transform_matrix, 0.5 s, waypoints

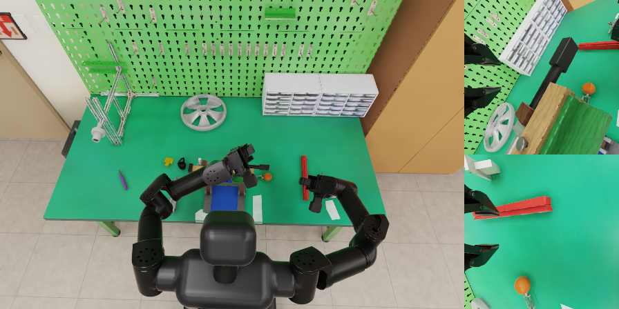R 546 -376 94, 51 23 -83, 4 95 29, 44. L 575 -67 346, 72 -24 -65, -15 86 -48, 34. Camera -151 -29 1428, 54 2 -84, 4 -100 0
right matrix: -0.860 0.042 0.508 0.546 0.184 0.955 0.233 -0.376 -0.476 0.294 -0.829 0.094; gripper: 0.044
left matrix: -0.674 -0.148 0.724 0.575 -0.444 0.864 -0.236 -0.067 -0.590 -0.481 -0.648 0.346; gripper: 0.034

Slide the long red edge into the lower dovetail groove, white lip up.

right matrix: -0.861 0.048 0.506 0.565 0.114 0.988 0.100 -0.409 -0.495 0.144 -0.857 0.072; gripper: 0.045
left matrix: -0.673 -0.148 0.724 0.576 -0.444 0.865 -0.235 -0.067 -0.592 -0.480 -0.648 0.346
